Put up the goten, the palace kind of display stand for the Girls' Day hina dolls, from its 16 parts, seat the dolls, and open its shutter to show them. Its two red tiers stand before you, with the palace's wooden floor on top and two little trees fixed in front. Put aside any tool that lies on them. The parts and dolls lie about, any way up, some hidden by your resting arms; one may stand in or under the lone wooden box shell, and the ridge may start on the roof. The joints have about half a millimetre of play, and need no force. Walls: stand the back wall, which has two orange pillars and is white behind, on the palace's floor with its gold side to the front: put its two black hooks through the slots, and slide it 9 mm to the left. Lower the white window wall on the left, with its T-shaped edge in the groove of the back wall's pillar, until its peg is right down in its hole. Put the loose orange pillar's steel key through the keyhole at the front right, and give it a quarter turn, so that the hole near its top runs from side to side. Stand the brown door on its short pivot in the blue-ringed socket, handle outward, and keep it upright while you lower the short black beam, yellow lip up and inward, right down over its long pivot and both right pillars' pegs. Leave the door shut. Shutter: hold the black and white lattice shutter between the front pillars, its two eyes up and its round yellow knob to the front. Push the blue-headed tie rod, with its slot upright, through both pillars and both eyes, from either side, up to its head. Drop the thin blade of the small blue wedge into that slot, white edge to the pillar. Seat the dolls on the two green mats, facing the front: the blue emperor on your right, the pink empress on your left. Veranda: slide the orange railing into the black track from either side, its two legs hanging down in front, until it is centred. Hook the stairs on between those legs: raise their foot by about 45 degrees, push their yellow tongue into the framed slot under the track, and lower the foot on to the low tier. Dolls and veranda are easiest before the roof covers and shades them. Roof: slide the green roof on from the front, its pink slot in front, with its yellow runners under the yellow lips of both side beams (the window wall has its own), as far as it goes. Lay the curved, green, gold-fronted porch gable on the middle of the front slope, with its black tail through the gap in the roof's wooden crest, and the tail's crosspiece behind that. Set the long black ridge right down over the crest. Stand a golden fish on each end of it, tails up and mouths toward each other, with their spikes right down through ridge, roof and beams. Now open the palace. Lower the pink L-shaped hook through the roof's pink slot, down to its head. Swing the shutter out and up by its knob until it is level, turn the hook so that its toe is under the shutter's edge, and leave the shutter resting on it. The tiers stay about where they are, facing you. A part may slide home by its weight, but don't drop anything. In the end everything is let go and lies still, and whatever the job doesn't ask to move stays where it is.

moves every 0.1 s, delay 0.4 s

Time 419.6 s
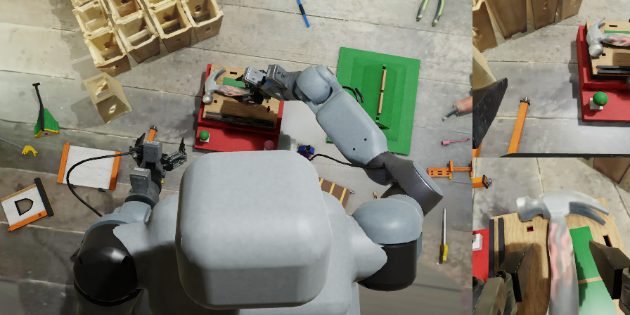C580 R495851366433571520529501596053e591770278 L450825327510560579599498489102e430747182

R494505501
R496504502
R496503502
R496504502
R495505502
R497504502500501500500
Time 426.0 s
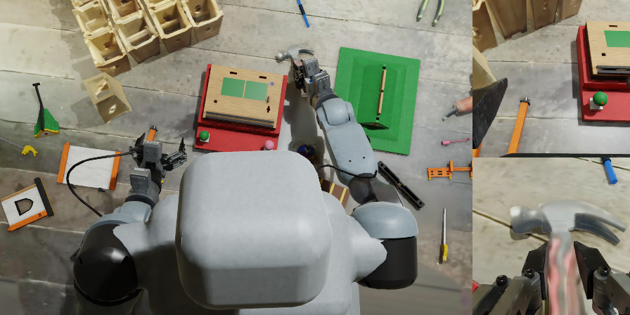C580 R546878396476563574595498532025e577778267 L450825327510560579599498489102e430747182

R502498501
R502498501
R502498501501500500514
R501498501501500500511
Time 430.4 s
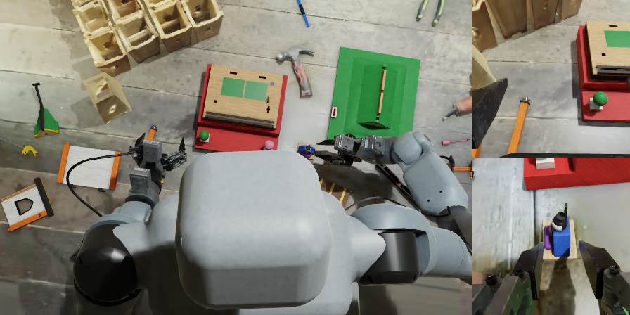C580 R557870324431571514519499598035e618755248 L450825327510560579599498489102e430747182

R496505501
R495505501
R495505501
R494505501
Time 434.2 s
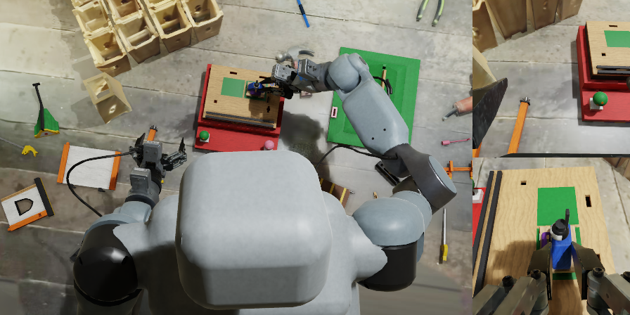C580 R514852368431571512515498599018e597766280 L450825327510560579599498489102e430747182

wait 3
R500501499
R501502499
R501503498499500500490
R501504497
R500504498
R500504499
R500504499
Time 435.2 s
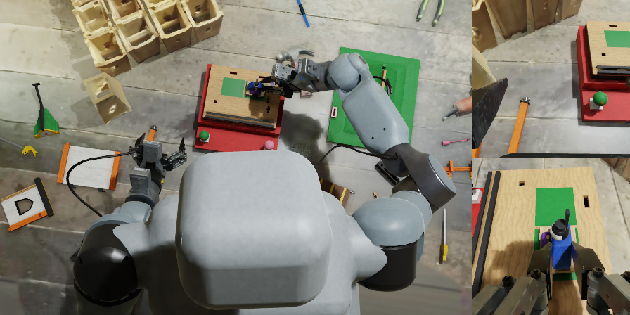C580 R514853368431571512515498599018e597766281 L450825327510560579599498489102e430747182

R500503499
R500502500
hold
hold
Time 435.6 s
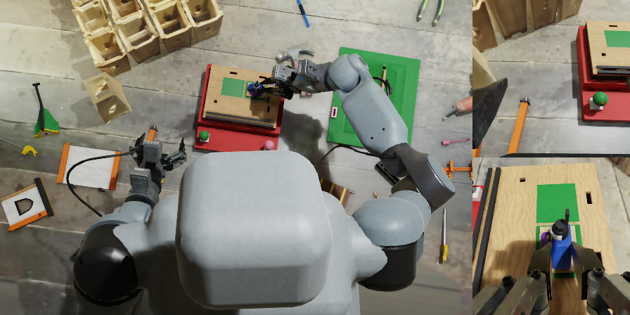C580 R514854367431571512515499599018e596767281 L450825327510560579599498489102e430747182

R500500500
hold
hold
hold
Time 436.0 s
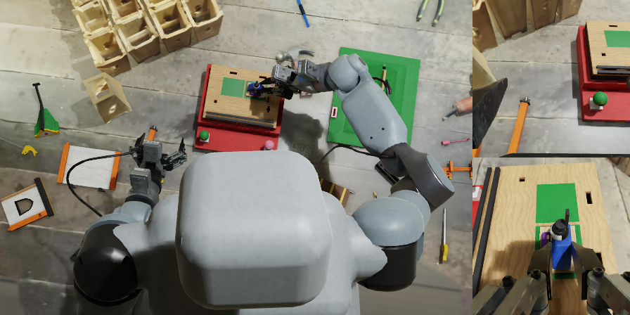C580 R514854368431571512515498599018e596767281 L450825327510560579599498489102e430747182

R500500500500500500514
R500500500500500500508
R500500500500500500507
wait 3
R507493498 L494501497498504501460
R514486497500501501500 L487501494496507503460
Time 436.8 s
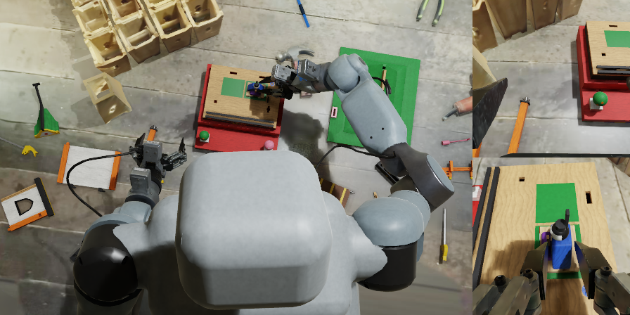C580 R514854368431571512515498599026e596766281 L450825327510560579599498489102e429747183

R524478494500502503540 L477501492493511505460
R528474492501502504540 L475501490492514505467e451484511
R535468488502504508540 L465500493491517507479e440481519
R538463484502506513524 L462502493488519508489
R545464479501508515513 L456502502488521510500
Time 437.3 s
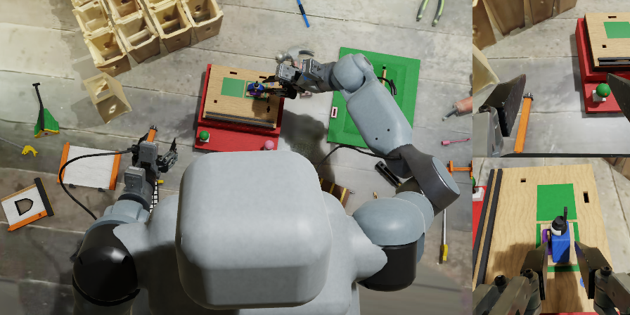C580 R519849367429570513517499599037e601765277 L446826324517565574598499479061e420744185

R547462478502508517505 L455502510488522510500
R548462478502509517500 L454503521488521509500
R548464478502509516500 L455503528488519508500e440473576
R543467479502508515500 L460504531490516508500e452472577
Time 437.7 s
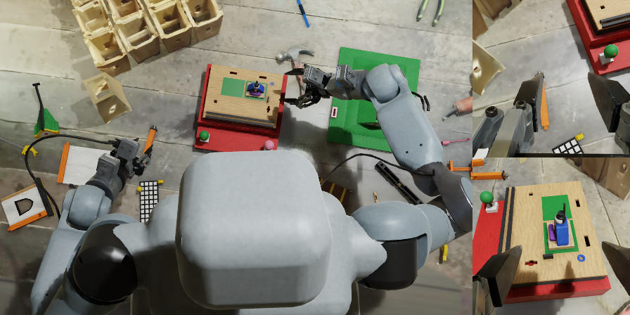C580 R535833360418553522526501597079e613758262 L431827322529580553586503449041e393736200

R540471481501507513500 L464505530491515507500
R534477485501506511500 L471505528492513505500
R529480488501505509500 L471503530493510505500
R521486490500504507500 L477502529494509504500
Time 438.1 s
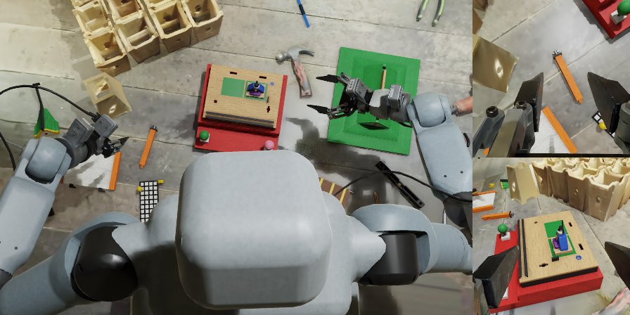C580 R551818353412534532536504593080e620753250 L417827331531589534571502429041e375729222

R517490493500503504500 L479501530495508504500
R509495496 L482503528496508503500
R504498498 L484503526496507503500
L488512523496506503500
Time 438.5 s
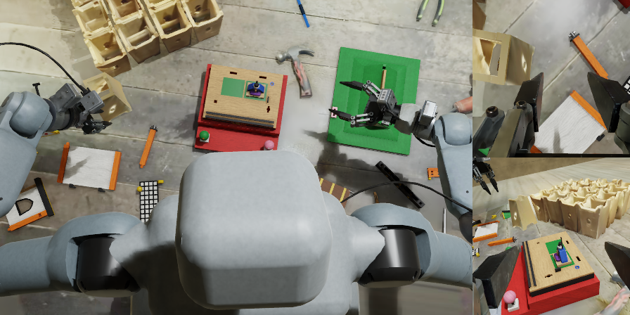C580 R562810348410521539542509591080e622749242 L407829341530594518557497418041e369728244

L493520522497505502500
L496521514497504501500
Re505494503 L495515511497503501500
Re505494503 L496507506e502499513
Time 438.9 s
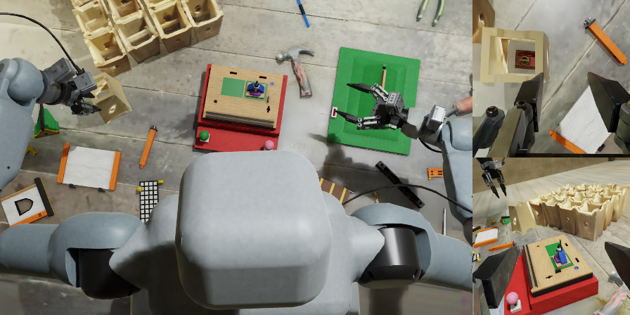C580 R564809347411519540543510590080e623747241 L401832352527596508546495412041e373735258

L499502502e499496505
L498501499
hold
hold
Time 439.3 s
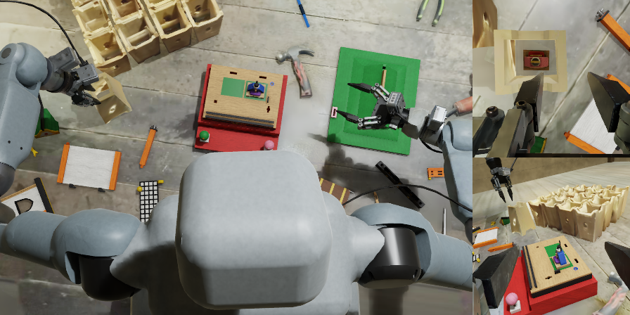C580 R564809347411520540543510590080e624747241 L401837356527596505543492410041e376739265

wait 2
L500503500
L501506500
L503508500
L502506499
L502507499
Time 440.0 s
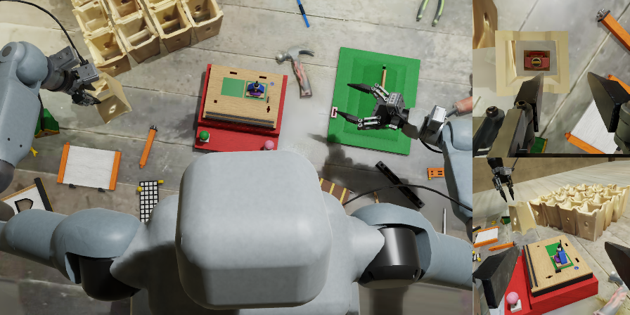C580 R564808347411519540543509590080e624746241 L400837356526596504543492410041e376739266

L502507500
L503508499e500498504
L502506499e499497504
L500506499
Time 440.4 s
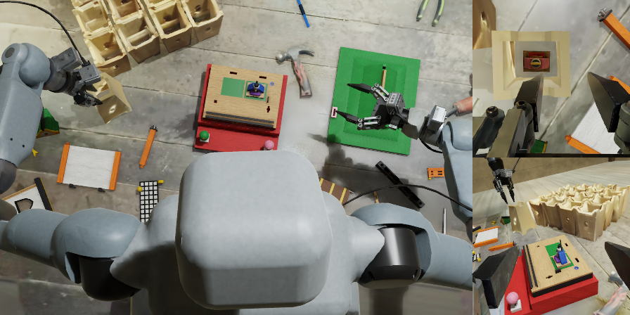C580 R564808347411519540543509590080e624746241 L401840356526596505543493410041e376740267

L501506501
L503507501
L503507500
L502507500
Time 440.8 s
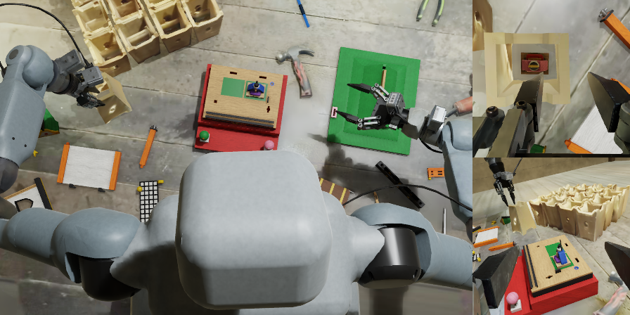C580 R564808347411519540543509590080e624746241 L402842355526596504543492410041e377740268

L502507500
L503507500
L503508500
L503507500
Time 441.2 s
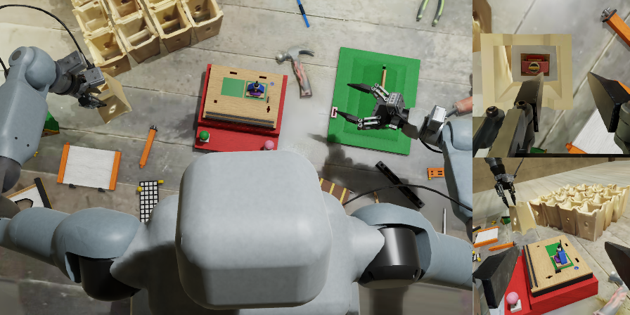C580 R564808347411519540543509590080e624746241 L402845356526596505543493410041e377741268

L501504499500500499460
L500502499500500499460
L500501500500500499471
L501500501500500500491
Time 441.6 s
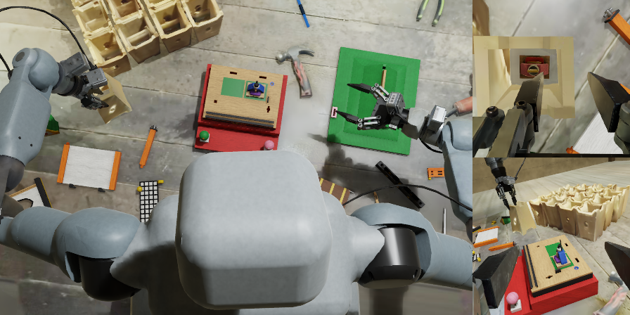C580 R564808347411519540543509590080e624746241 L403848356526596504543492410035e378742269

L501499501500500500491
L502499500500500500491
L501499500
L501499500
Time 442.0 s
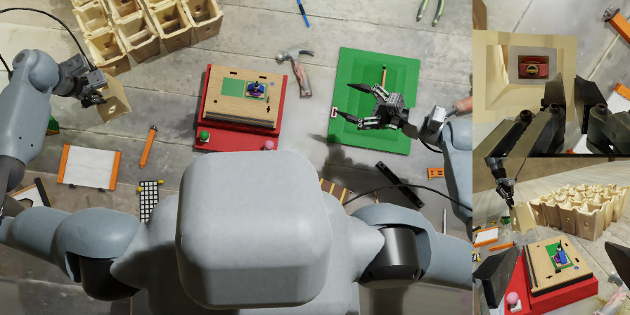C580 R564808347411519540543509590080e624746241 L403848356527596504543492410009e379742269

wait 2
L501489500
L500479500
L499467501
L500461501
L500458502
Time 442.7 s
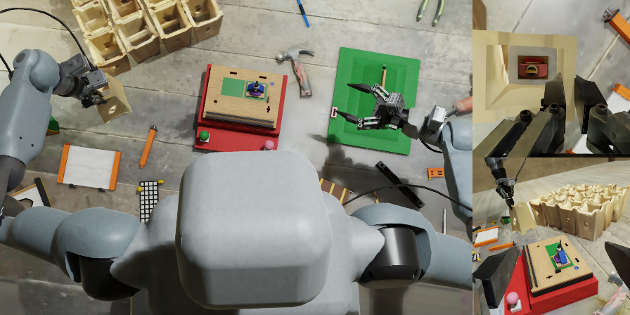C580 R564808347411519540543509590080e624746241 L403847355526596504543492410009e378741268

L501459502
L509465503501501497491
L518471505502502495491
L529485507502503494491e499495505
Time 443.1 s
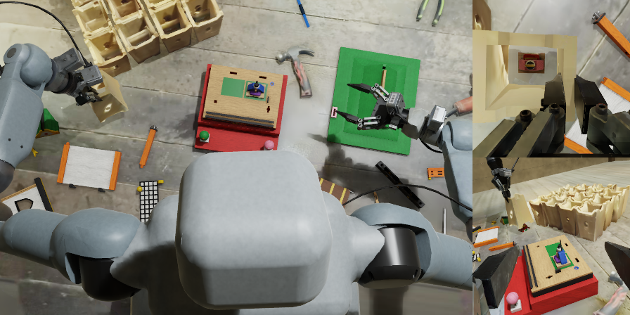C580 R564808347411519540543509590080e624746241 L403834354526596503544491410009e374736266

L535496509502503493491e502501508
L544512509501502495491
L550521510500501496491
L552524510499500499491
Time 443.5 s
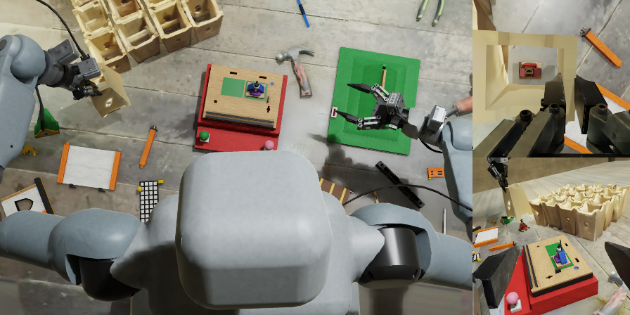C580 R564808347411519540543509590080e624746241 L409823355532595505541490409009e373734266

L547522511499499503491
L541520510500498505491
L537519508500498505491
L525523505500498504491
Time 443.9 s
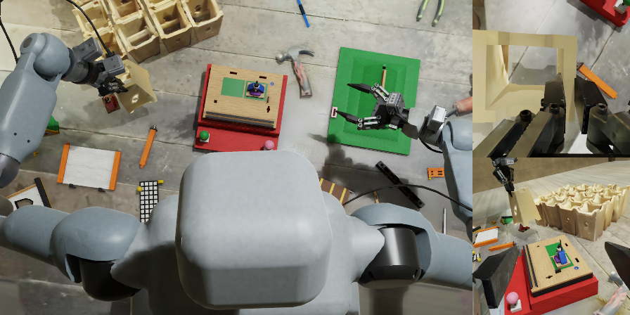C580 R564808347411519540543509590080e624746241 L428831359536593504540488409009e377739271

L517526504500499503491
L507524502499499503491
L507518501499499502491
L503508502
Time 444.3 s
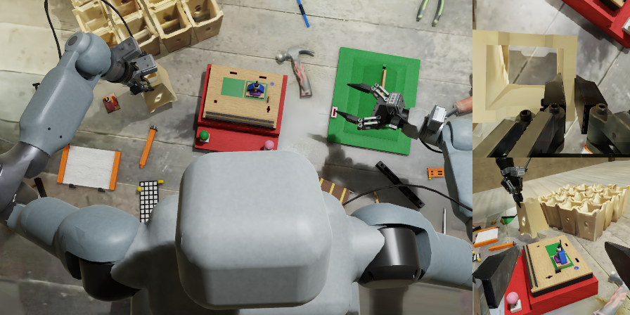C580 R564808347411519540543509590080e624746241 L442841362529596505543492410009e385748277

L501502501
hold
hold
hold
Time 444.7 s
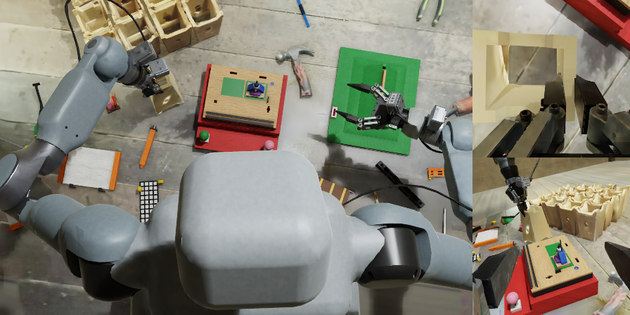C580 R564808347411519540543509590080e624746241 L444847362527596505544492411009e389751279

hold
L500502501
L500504501
L501504500
L501504500
L501503500
L500503500
L501502500
